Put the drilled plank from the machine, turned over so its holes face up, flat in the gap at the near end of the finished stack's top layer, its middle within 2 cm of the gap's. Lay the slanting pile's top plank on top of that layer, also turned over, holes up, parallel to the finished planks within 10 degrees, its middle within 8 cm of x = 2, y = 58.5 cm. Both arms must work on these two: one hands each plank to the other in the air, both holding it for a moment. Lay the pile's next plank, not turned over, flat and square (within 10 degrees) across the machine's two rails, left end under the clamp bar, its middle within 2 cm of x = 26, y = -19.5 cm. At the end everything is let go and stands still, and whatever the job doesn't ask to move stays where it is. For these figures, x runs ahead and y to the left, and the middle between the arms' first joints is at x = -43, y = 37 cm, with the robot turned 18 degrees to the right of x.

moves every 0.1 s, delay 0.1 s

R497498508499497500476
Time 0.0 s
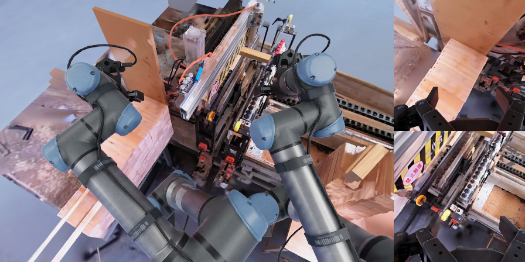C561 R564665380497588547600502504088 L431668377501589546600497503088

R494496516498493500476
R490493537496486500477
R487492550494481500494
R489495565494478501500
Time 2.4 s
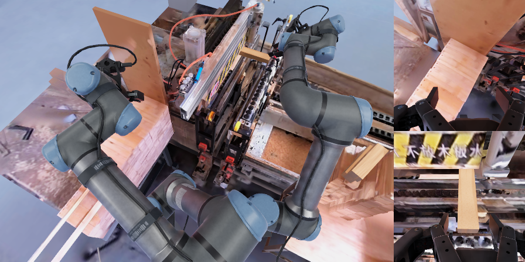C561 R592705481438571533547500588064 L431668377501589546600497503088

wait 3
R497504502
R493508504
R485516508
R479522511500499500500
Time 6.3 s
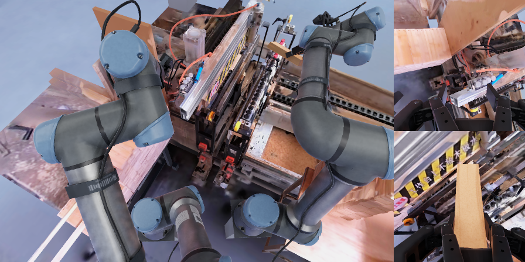C561 R598676441443576531579542544043 L470629364500583556559455567064

R462476436475510509490 L560485484512480475500
R461478437475509508490 L562493486512483474500
R460480436475508507490 L565510490511486471500
R460481436474507506490 L566518491510488470500
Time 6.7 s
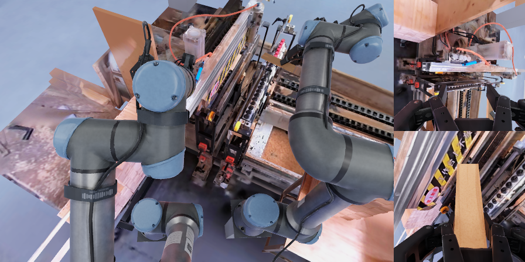C561 R584668418437576514577561517043 L492623358509573568523432569064

R461481435473506505490 L564533491508489469500
R461482434473505505490 L561539489506490469500
R463481434472504504490 L555550486503489467500
R463481434472504504490 L550555485500488466500
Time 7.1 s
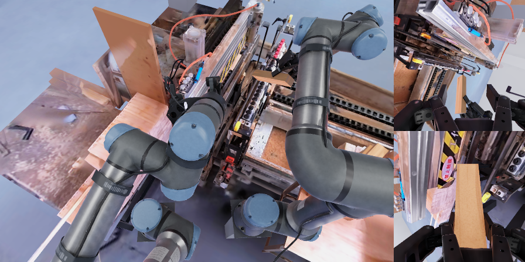C561 R570662394432573492573567488043 L516635355525558577484424563064

R465478434469502503490 L539558484497486464500
R466477433468501503490 L531558485495485464500
R469477442466499503490 L518546488495487471500
R472478451467498504490 L512534492496490479500
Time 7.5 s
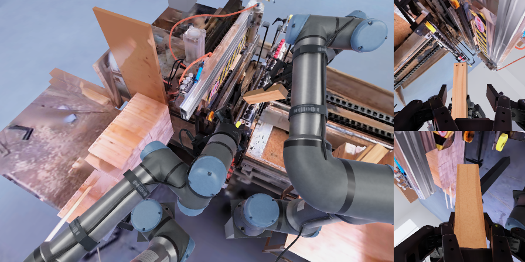C561 R557655369429561466570559460043 L529656349535547581443443558064

R480484471474498504490 L504515497498495490500
R487490485481498504490 L502507499499498496500
R495496497491499502490
R498498499496499501490
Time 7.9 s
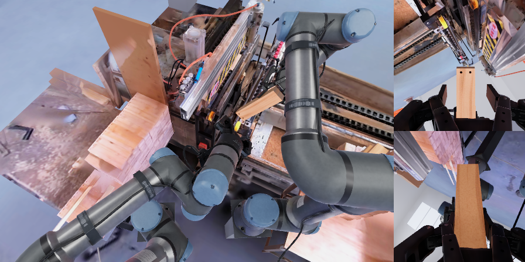C561 R550650359427544448568548445043 L531662348536545582432453556064

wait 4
L502502504
L503504509
L506510518
L508514524500500499500
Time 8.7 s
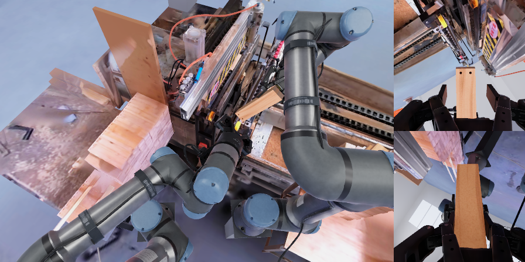C561 R550649359427543446569547444043 L532663350536545582432453556064

L510517528
L511516527
L509514522
L508511518
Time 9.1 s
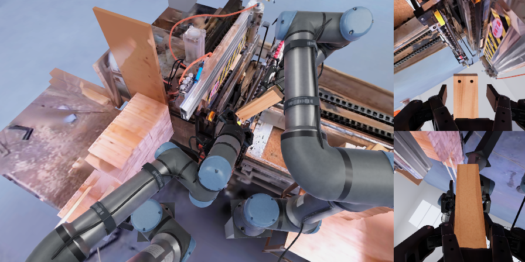C561 R550649359427543446569547444043 L536668359536544582431453556064

L505507512
L504505508
L502502503500500500460
L501501501500500500460
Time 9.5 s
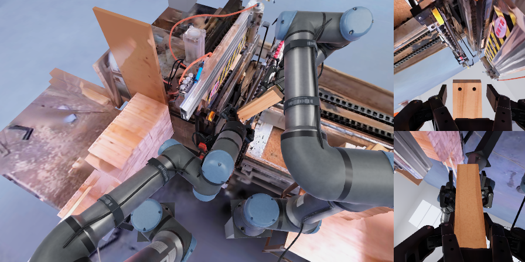C561 R550649359427543446569547444043 L537670363536544582431453556063

L500500500500500500460
L500500500500500500460
L500500500500500500460
L500500500500500500460
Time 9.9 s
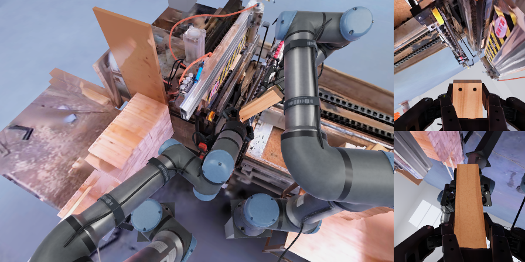C561 R550649359427543446569547444043 L538670364536544582431453556043

L500500500500500500460
hold
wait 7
R501499501500500500521
R502498502500500500521
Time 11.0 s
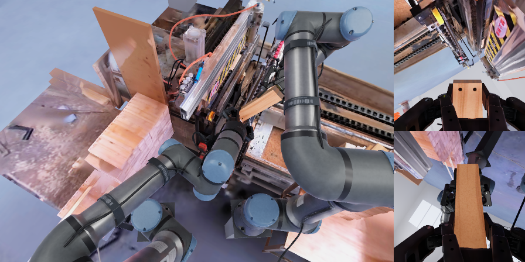C561 R550649359427543446569547444043 L538670364536544582431453556043

R510495507500500500521 L499499497
R517493512500500500515 L497498494
R530498518503501497500 L492486487501501502490
R538505520505501494500 L488475483502502504490
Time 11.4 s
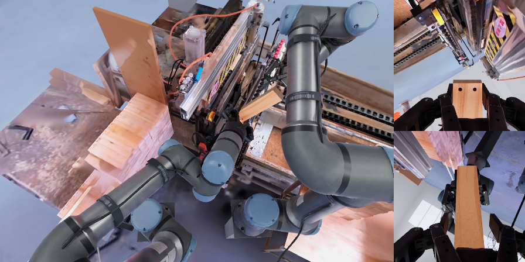C561 R554647361427544447569547445064 L537669362536545582432453556043

R549521521509502488500 L482454484504504511490
R554532520511502484500 L479442489505505516490
R559538519513504481500 L470434492506505522490
R561537518512505480500 L464436493506505525490
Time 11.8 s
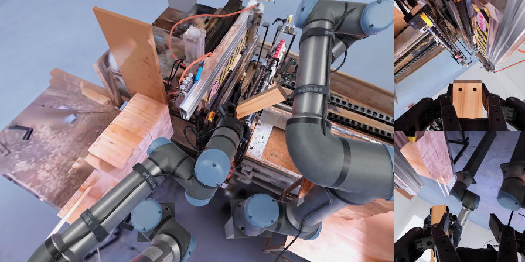C561 R572655369435560454575542448064 L530653357533546582443441557043

R563533518512507479500 L453442491504506529490
R564531519512507478500 L446447490503506532490
R566525518512509478500 L437461488499506536490
R568522518512510479500 L433470488496506539490
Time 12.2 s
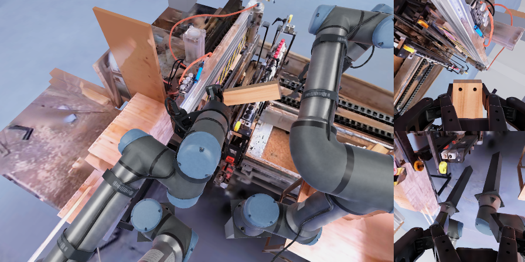C561 R595667376451582471580529448064 L513633354521553582474422557043

R566516515511511480500 L427487488490507540490
R563513514510510481500 L426497488487507540490
R547507509507508486500 L426514489481508538490
R534505506505506490500 L429523491477508536490
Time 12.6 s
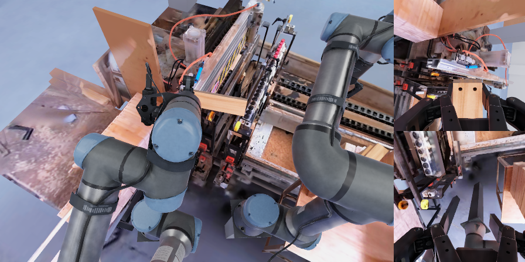C561 R618672381471595488579516441064 L486629350497568574519428567043

R515502502502503496500 L432534494473507529490
R506502501 L435539496472507524490
L438545499472506516490
L440547501472506512490
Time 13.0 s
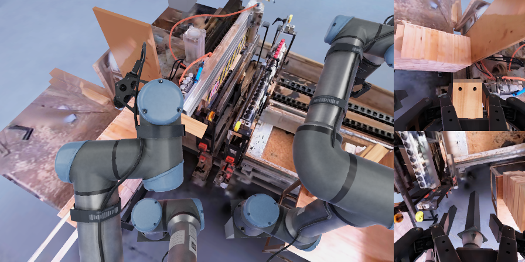C561 R624673382477597492577513438064 L461641348475583549547466582043

L441550502475505505490
L442550502477505502490
L442551500481503498490
L443551500483502496490
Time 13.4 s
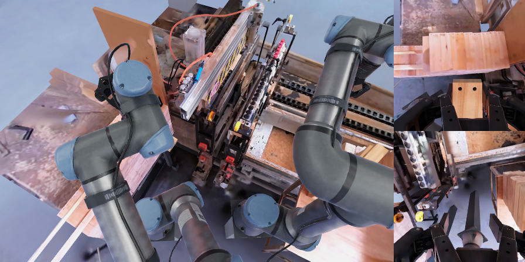C561 R624673382477597492577513438064 L440659348471593523554496584043

L442550498488501494490
L443550497491500493490
L443549494495499494490
L442549493496498494490
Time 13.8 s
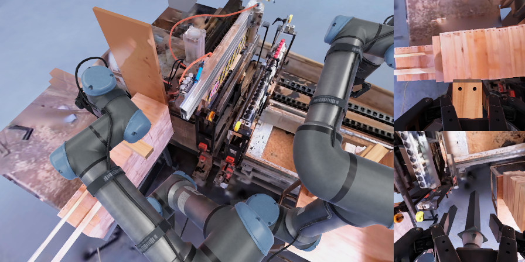C561 R624673382477597492577513438064 L418677348477597509555505584043

L441547490500498497490
L441547489502497498490
L443543487504496501490
L445540486505495502490
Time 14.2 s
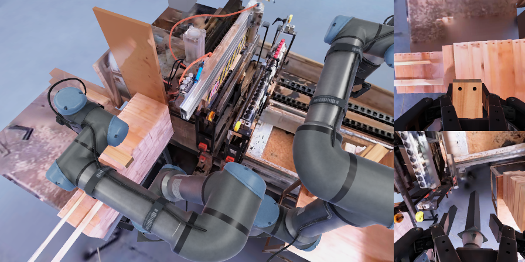C561 R624673382477597492577513438064 L397695344481598508552503585043

L458529488504496503490
L470520492504497502490
L487509497
L494504499
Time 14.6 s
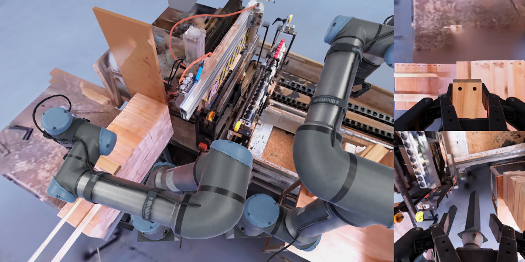C561 R624673382477597492577513438064 L382704340478597512548500588043

L500501500
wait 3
L495503502
L490506504
L478513509
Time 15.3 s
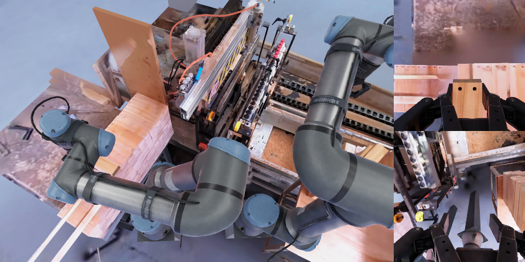C561 R624673382477597492577513438064 L381706341477597513548499588043

L470518512
L466523514500500501490
L468524514
R505499492502501498500 L478527510
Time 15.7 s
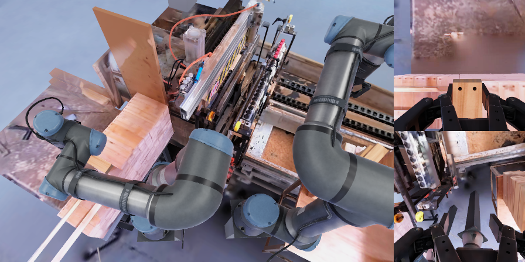C561 R624673382477597492577513438064 L370712345477596513548500588043

R509498484505502496500 L486529507
R518496464510503492500 L496526504
R522495451513505489500 L500523504
R525497436516506485500 L503515503
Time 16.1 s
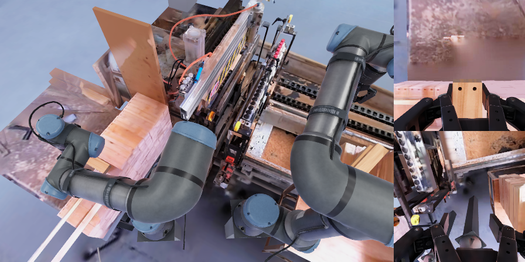C561 R629673374483598500576513437064 L365722347476596513548500588043

R524498433516507483500 L502510503
R521501429516507482500 L501505502
R517503429515508482500 L501504501
R512508427514508480500
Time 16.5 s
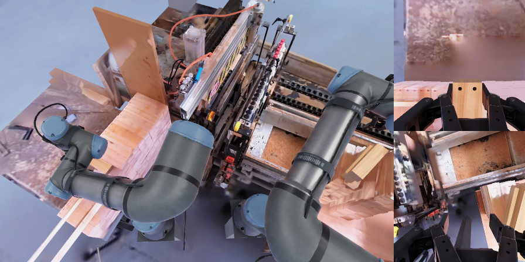C561 R637673350504598520573511433064 L366725348476596513548500588043

R509510427513509479500
R505512431511509479500 L500500501500499500514
R502513435510509480500 L500500501500499500512
R499511452507507485500 L500500500500500500512
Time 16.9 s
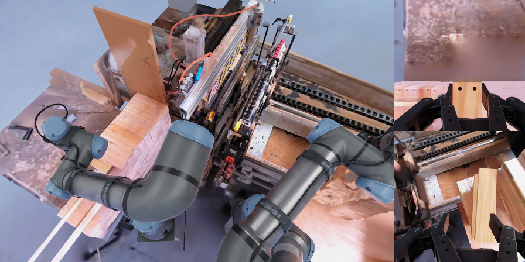C561 R640678324532589533567504426064 L366726348476596513547500588046

R499508466505505489500 L499499500500500500507
R499503485502502495500
R500501493
hold
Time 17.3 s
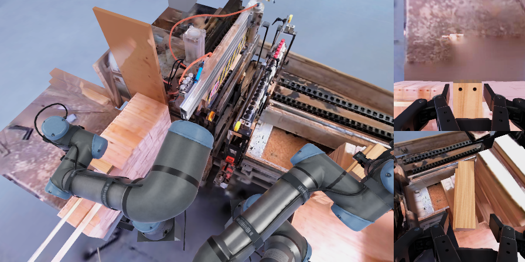C561 R640681312545582536563500422064 L366725349476596513547500588055

hold
R502504503
R504508505
R510519510
R513526513500501500500
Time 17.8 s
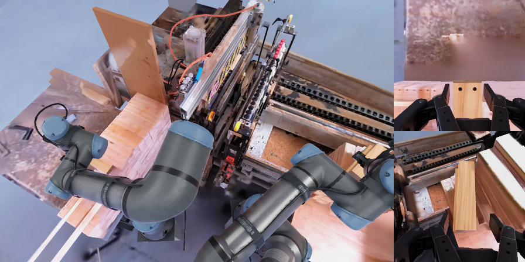C561 R641683314545582536563500422064 L366725348476596513547500588055

R516531515
R515529514
R513525511
R511521509
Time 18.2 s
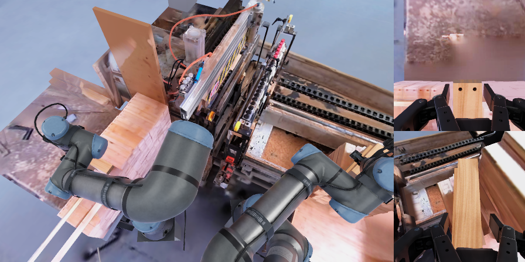C561 R646693319545582536562500422064 L366725349476596513547500588055

R507513506
R505509504
R502503501500500500460
R501502500500500500460
